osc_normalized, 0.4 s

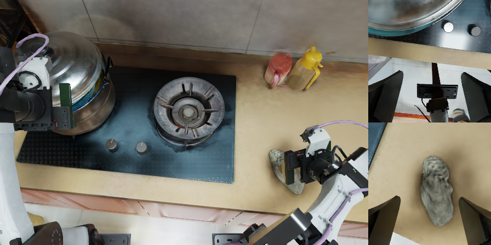R 230 -375 111, 69 24 -69, 29 -96 -4, 87. L 270 275 314, 48 -1 -88, 2 -100 2, 87. Camera -19 -36 895, 44 0 -90, 0 -100 0

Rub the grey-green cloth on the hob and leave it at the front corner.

[-0.028, -0.054, -0.129, 0.013, -0.057, 0.055, -1.00, 0.000, 0.000, 0.000, 0.000, 0.000, 0.000, -1.00]
